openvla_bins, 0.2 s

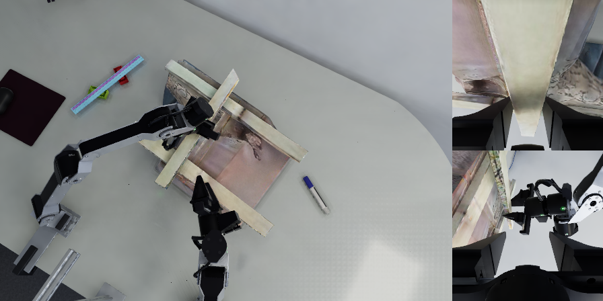R -59 86 1034, -18 -91 37, -23 -33 -92, 68. L -64 -85 1174, 34 -13 93, -85 -47 25, 37. Camera 1290, -1 -30 -95

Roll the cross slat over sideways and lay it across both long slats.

117 117 127 133 100 127 197 127 127 120 113 151 121 64
